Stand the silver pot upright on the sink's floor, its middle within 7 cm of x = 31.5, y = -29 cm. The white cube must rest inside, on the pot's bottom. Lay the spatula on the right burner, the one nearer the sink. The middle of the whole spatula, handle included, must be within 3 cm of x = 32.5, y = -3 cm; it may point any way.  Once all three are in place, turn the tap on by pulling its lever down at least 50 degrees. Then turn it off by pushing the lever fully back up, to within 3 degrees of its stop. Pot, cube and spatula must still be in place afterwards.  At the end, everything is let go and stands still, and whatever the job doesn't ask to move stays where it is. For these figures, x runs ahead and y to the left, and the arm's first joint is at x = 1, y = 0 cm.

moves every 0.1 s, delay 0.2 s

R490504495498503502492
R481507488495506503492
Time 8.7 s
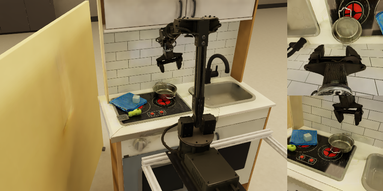C530 R524605484515593534403520486055

R473510485494507504495
R467512483493507505500
R467512482492506505500
R468513482492506504500
R467513482492507504500
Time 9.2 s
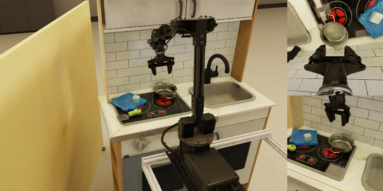C530 R512609479510596524401512496049

R467513481492508504500
R469513482493507504500
R472511485494505504500
R477509487495505503500
R482507490496505502500
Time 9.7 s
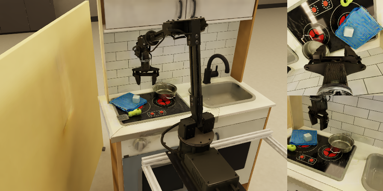C530 R497616470504599509401503510049

R485504492496503502500
R491506495497502502500
R496508498498503501500
R497509499498503501500
R498508498498503501500
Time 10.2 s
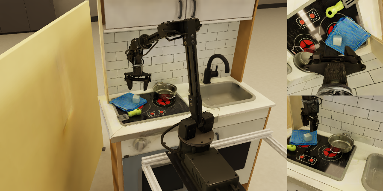C530 R492619467502600504401502514049

R499508498498503501500
R499508498498503501500
R499507498498503501500
R500504499
hold
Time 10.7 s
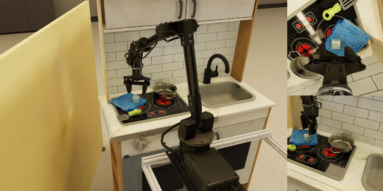C530 R491622466500600500401500516049

hold
hold
hold
hold
R499508500
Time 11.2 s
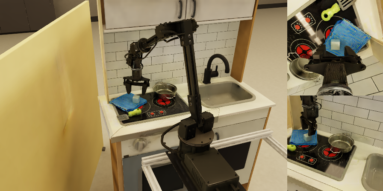C530 R491623466500600500401500517049

R499515500
R499518498
R501520496
R500512497499500500460
R501505497499500499460
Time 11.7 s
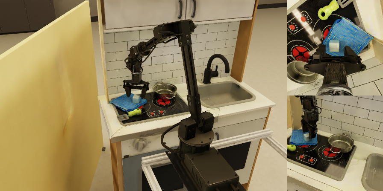C530 R490628467499600501402499518049

R501501499500500500466
R500501499499500500477
R501501499499500499477
R501501499499500499477
R501491499
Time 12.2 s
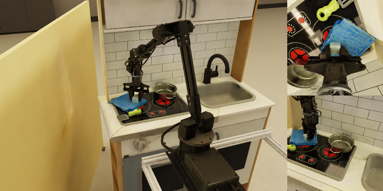C530 R490629467499600500402499519024

R500480499
R499473501
R499469503
R498477504503500501490
R498488504503500501490
R499494503
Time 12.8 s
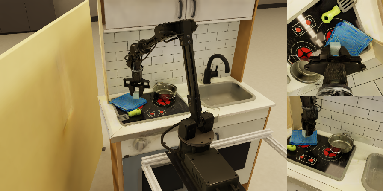C530 R491622466500600498402501519024

R499495502
R499495503
R499495502
R499495502
R499497501
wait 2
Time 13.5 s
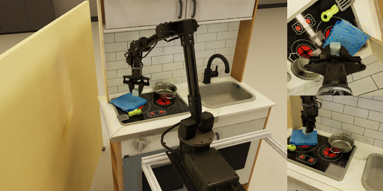C530 R490621466500600499402500519024

hold
R509498505500493500490
R518496510500486500490
R524496514500483500490
R529496517500484500490
R530498517500484500490
R530499516500484500490
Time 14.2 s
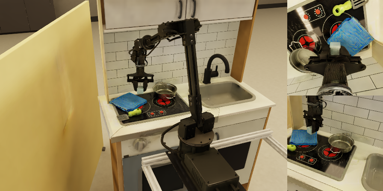C530 R498619471500600500400500490024

R530500516500484500490
R530501516499484500490
R530502516499484500490
R531504514499484500490
R529507513499485499490
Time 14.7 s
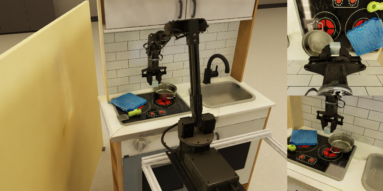C530 R511617479499600502409500458024

R526509512499486499490
R516518507498492500490
R508523502
R504522499
R503517499
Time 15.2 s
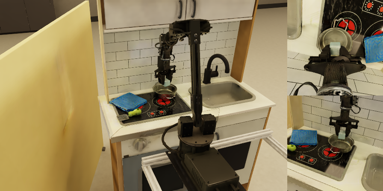C530 R519621483500600501417500445024

R503516497
R503515497
R503515497
R503514497
R503514496
